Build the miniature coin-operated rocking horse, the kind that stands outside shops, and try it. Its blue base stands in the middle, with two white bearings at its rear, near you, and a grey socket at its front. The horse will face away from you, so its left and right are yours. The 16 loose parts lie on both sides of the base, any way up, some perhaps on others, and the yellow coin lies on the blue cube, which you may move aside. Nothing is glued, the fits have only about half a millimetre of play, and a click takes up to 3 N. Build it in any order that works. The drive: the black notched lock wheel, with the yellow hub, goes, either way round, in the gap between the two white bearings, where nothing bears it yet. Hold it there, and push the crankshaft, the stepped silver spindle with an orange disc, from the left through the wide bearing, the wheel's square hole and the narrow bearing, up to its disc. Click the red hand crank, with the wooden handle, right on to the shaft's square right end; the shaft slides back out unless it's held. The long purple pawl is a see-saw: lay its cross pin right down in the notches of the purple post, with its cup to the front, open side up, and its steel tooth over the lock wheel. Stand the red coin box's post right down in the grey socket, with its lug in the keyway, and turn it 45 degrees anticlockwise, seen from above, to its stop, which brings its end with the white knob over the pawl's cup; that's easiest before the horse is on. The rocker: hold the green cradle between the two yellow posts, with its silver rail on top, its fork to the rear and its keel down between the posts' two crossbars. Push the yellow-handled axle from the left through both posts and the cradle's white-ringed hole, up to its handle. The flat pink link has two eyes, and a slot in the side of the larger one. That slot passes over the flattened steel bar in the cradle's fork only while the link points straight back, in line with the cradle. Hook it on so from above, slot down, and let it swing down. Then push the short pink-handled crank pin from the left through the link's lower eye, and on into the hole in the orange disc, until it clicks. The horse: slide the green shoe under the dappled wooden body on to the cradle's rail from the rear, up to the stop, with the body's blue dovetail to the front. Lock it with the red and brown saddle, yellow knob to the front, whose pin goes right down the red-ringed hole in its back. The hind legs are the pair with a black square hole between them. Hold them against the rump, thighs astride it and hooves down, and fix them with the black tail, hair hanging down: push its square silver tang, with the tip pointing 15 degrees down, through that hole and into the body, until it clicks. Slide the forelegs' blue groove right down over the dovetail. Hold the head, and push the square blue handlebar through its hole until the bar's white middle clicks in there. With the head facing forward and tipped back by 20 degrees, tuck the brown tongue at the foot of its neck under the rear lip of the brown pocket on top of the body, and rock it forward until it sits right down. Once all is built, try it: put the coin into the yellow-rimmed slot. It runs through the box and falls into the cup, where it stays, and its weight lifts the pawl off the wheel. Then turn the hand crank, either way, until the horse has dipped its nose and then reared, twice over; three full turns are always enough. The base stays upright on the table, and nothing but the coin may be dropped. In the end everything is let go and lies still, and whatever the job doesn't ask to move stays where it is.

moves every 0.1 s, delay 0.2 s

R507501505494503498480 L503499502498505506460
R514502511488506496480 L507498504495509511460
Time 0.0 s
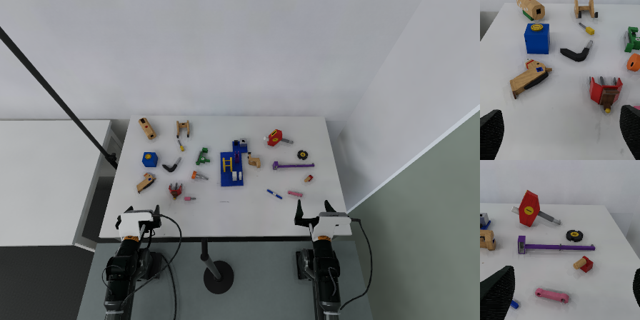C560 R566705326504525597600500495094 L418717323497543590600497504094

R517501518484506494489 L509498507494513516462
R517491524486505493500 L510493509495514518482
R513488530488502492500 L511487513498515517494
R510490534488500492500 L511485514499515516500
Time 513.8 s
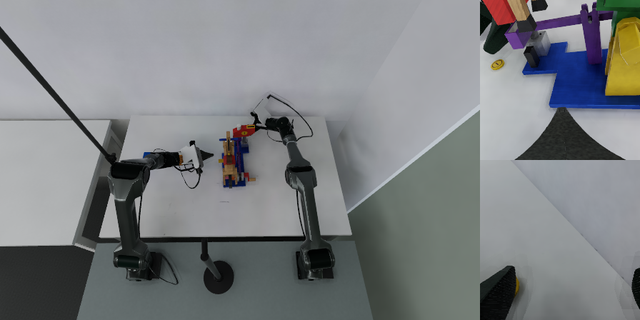C560 R512738441432551554559494580092 L474733389585540535528523407000

R501502500
R501502500
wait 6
R498501500499502499500
R496502499498504497500
R493502499497505496500
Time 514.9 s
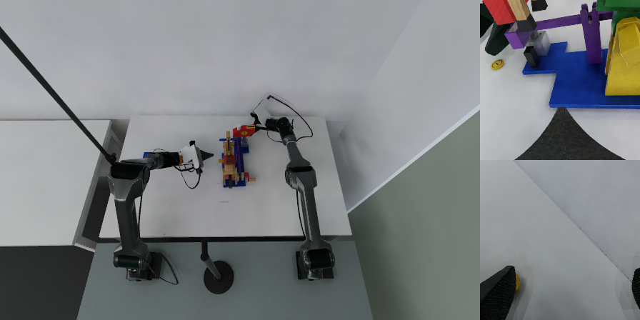C560 R512739441433551554560494580092 L474733389585540535528523407000

R492500499497505496500
R492500499497504497500
R495501499498503497500
R498501500
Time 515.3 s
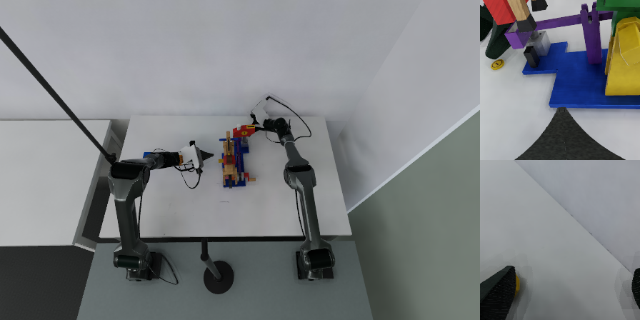C560 R510740440438556555563495577092 L474733389585540535528523407000

R500501501
R500501502
R500502501
R500502501
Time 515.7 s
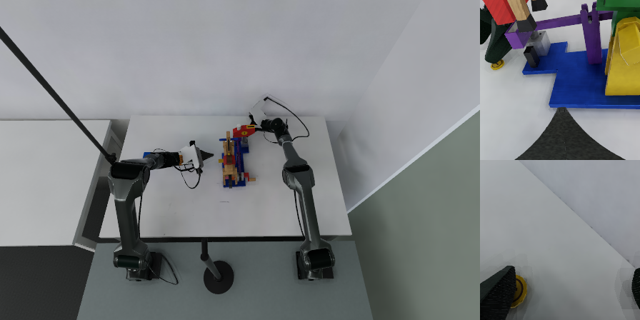C560 R509741440439557555564495576092 L474733389585540535528523407000

R500502501
hold
hold
hold
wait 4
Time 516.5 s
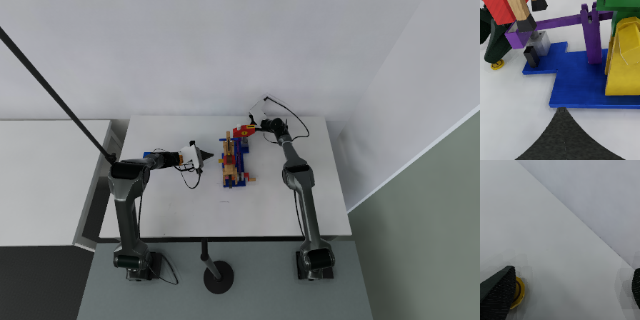C560 R509741440439557556565495576092 L474733389585540535528523407000

hold
R500502500
R504502499
R507502499
R510503498
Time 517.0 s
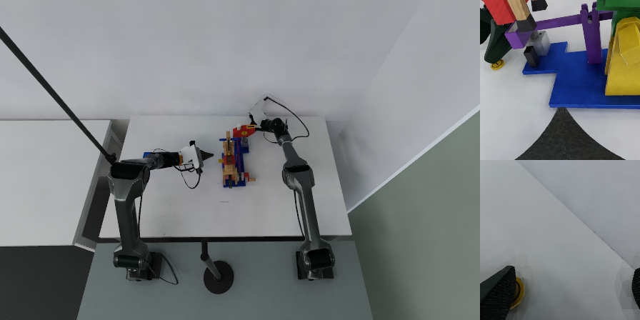C560 R509741440440557556565494576092 L474733389585540535528523407000

R513503497
R516504496
R518504496
R519505496
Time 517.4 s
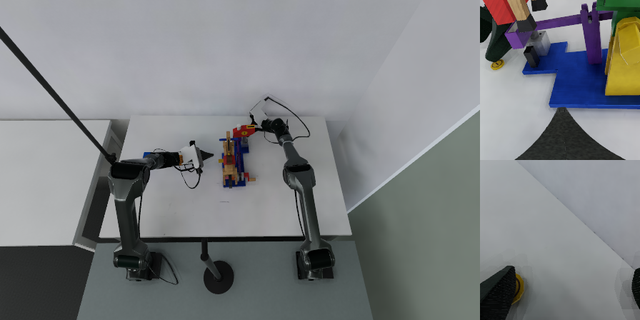C560 R511740440440557556565494576092 L474733389585540535528523407000

R519505496
R518502497
R519503497
R519503496
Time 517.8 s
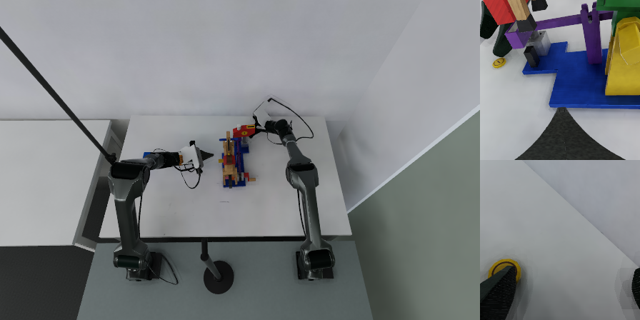C560 R515741439440557556565493576092 L474733389585540535528523407000

R518503496
R518503496
R516499496
R516500496
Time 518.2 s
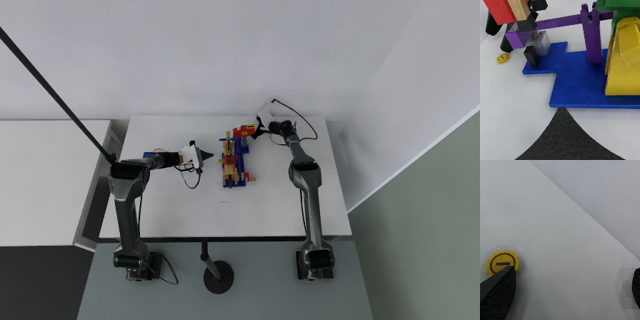C560 R519742438440557556565493576092 L474733389585540535528523407000

R515500496
R512499496
R511500495
R511500495498499502500
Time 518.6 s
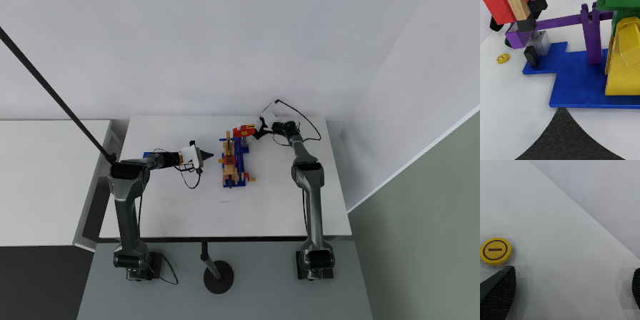C560 R523742438441557557565492575092 L474733389585540535528523407000

R511500495498499502500
R509500495498499502500
R506500495499499502500
R503500496499499503500
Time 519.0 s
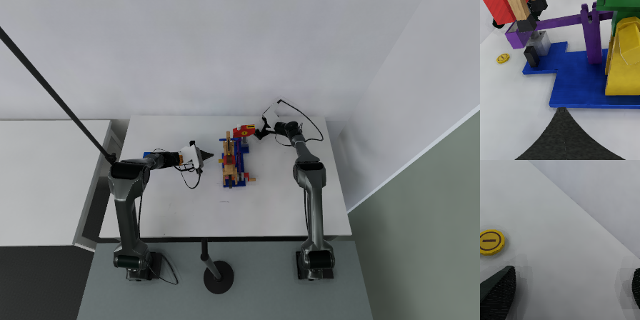C560 R526742437442557558566492575092 L474733389585540535528523407000

R502500496499499503500
R502500496498499503500
R502500496498499503500
R502500497498499502500
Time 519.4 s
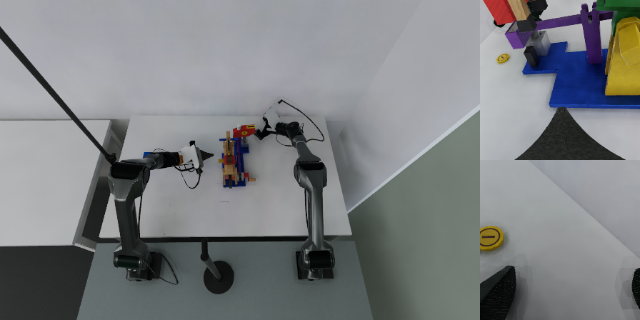C560 R526742437441557558566492575092 L474733389585540535528523407000

R500500497
R499499498
R498499498
R498499499
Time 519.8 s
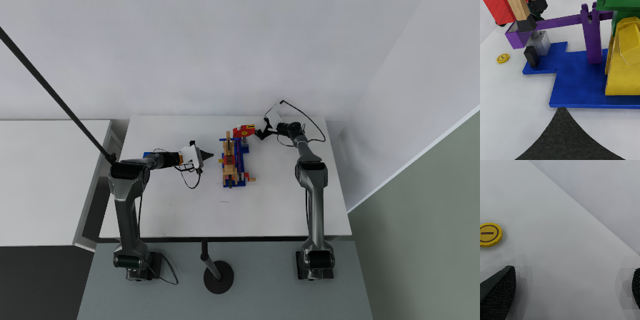C560 R527742437441557557566493575092 L474733389585540535528523407000

hold
hold
hold
R493495502
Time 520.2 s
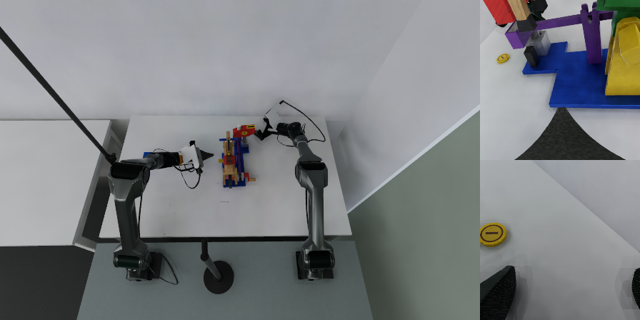C560 R527742436440557556565494576092 L474733389585540535528523407000

R488490503
R480490504
R475493504500501500500
R473498504
R476501505
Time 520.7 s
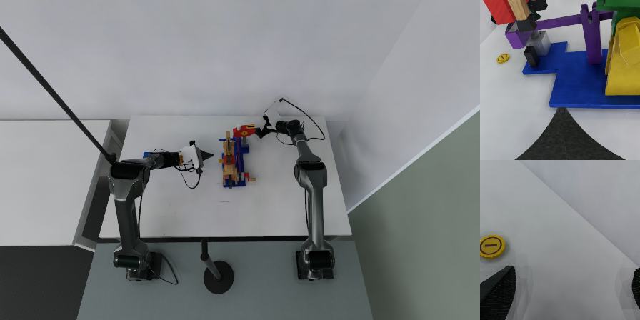C560 R524738438440557557566494575092 L474733389585540535528523407000

R480502506
R484501508
R487500508501503499500
R487500507501503499500
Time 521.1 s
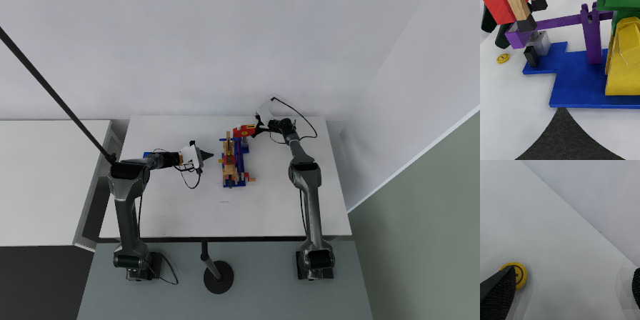C560 R516739438439557555565495576092 L474733389585540535528523407000

R488500506501503499500
R489499507502503499500
R491498508502503499500
R492498508503503499500
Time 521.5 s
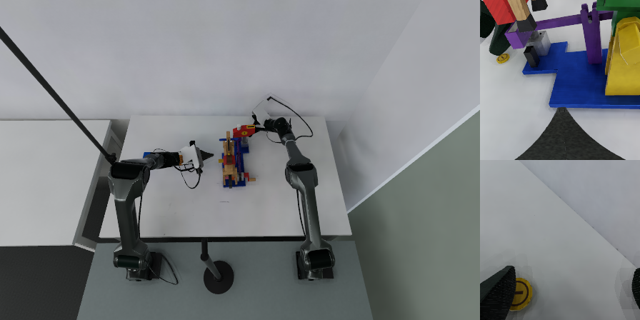C560 R512739439440558555565496576092 L474733389585540535528523407000

R494499507503503499500
R496500506503502499500
R498500506503502500500
R500500507503503500500
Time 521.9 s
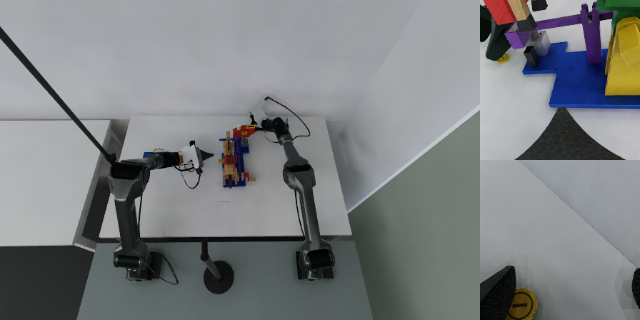C560 R510740439440559555565496576092 L474733389585540535528523407000

R501500506503503499500
R501500506503502500500
R501501506503502500500
R501503506503503500500
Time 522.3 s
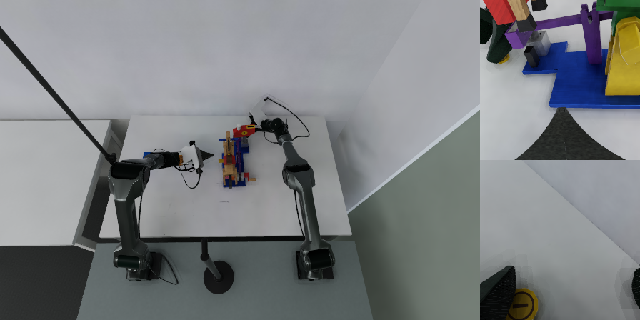C560 R510741439440559554565496576092 L474733389585540535528523407000

R501502506503503499500
R501502506503503499500
R501502506503502499500
R501502506503503499500
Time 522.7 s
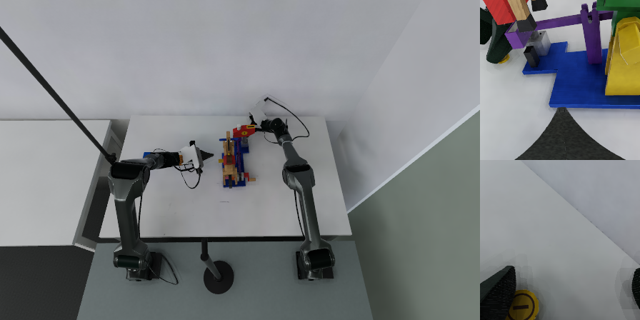C560 R510741439440558555566497575092 L474733389585540535528523407000

R501502506503503499500
R501502506503502499500
R501502505503502499500
R500502503
R500502501
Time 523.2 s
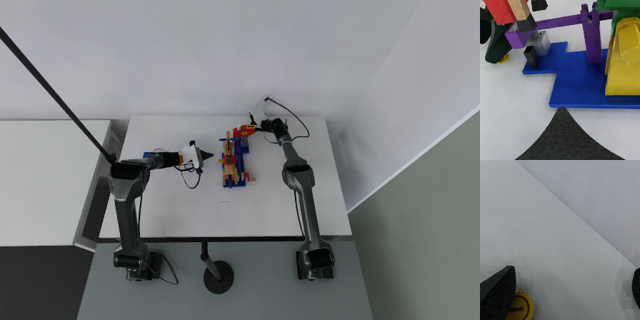C560 R510741441441558557567495574092 L474733389585540535528523407000

hold
hold
hold
hold
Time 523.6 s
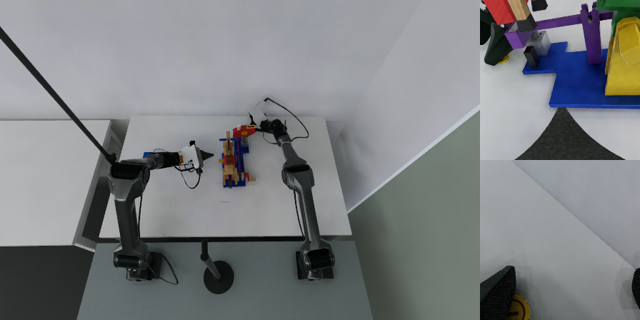C560 R510742441442557558568494573092 L474733389585540535528523407000

R501501499
R502502499
R506502497
R509502495
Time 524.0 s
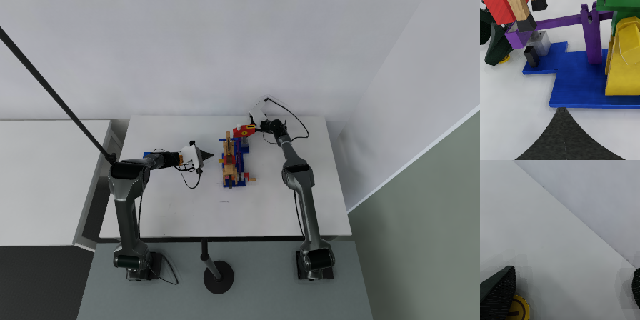C560 R510742441442557558567494574092 L474733389585540535528523407000

R512503493
R513503492
R513503492
R512503492
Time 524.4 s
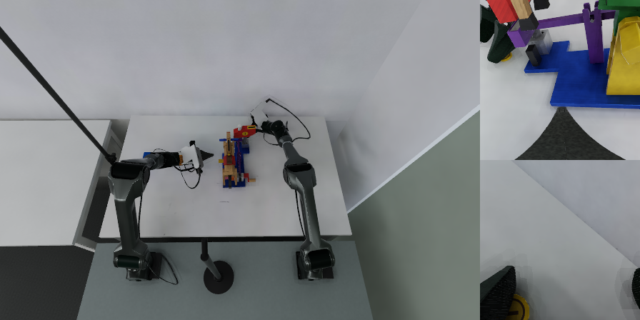C560 R512742440443556560569494572092 L474733389585540535528523407000

R512503491
R512504491
R513504490
R512504490
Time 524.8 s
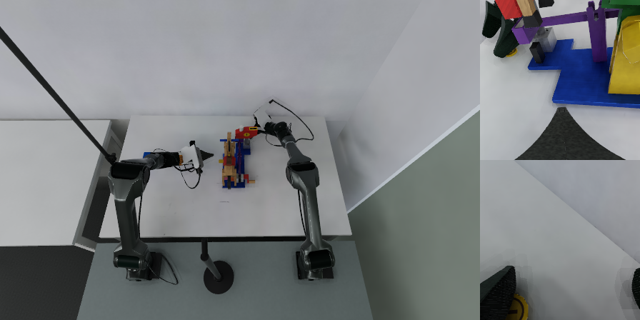C560 R516741438444556561569493572092 L474733389585540535528523407000

R512504490
R513505490
R514505489
R514505488498498501500
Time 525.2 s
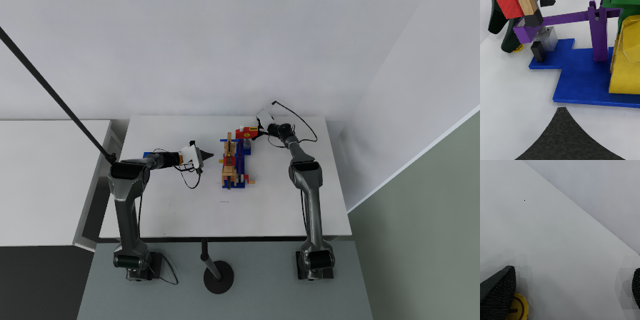C560 R519741436444556560569492572092 L474733389585540535528523407000

R514505488498498501500
R513505487498498501500
R509505490498498501500
R507505490498497501500
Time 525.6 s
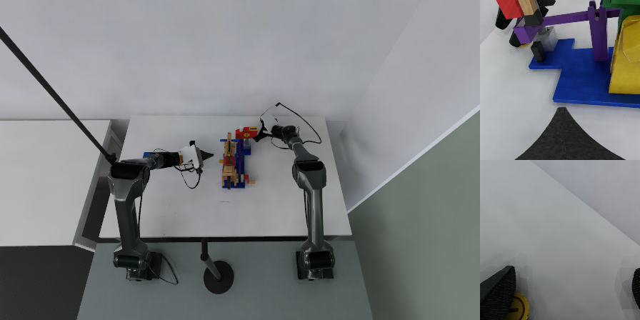C560 R524741433444557561569492571092 L474733389585540535528523407000

R507505490498497502500
R507505489498497502500
R507505489498497502500
R506505489498497502500
